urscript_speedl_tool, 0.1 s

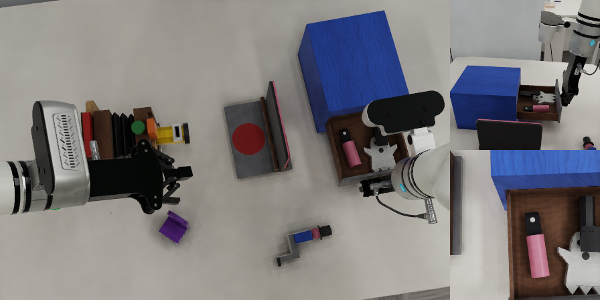R 243 857 171, -2 99 13, 98 0 19, 16. L -55 709 158, 82 53 19, 23 -1 -97, 0. Camera 921, 0 97 26, 100 0 0

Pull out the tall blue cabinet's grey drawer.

speedl(in_tool([-0.005, 0.010, 0.001, 0.00, 0.00, 0.00]), a=5) # right
rq_move(123) # right
speedl(in_tool([0.000, 0.000, 0.000, 0.00, 0.00, 0.00]), a=5) # left
rq_move(255) # left
